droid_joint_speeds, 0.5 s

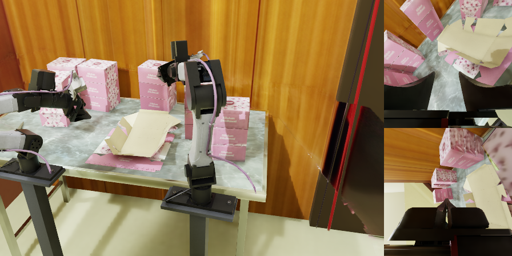R joints 28 79 60 0 -6 71, 367 -56 272, 78 53 -33, -10 -42 -90, 0. L joints -21 27 21 -16 14 29, 223 197 160, 75 -55 -36, -66 -65 -38, 64. Camera -822 -501 760, 84 23 -50, 26 -97 0

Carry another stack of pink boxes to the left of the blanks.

[-0.41, -0.18, 0.10, -0.29, -0.26, -0.20, 1.00, -0.60, 0.38, 0.13, 0.30, -0.44, -0.19, 0.27]
